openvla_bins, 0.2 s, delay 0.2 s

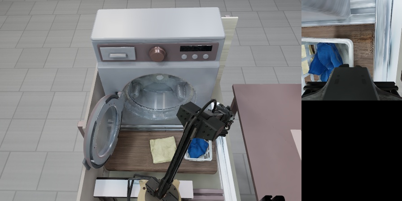R 224 140 941, -20 57 80, 98 18 11, 7. Camera 927, -4 -59 -80

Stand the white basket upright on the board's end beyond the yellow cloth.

128 132 131 128 128 128 0
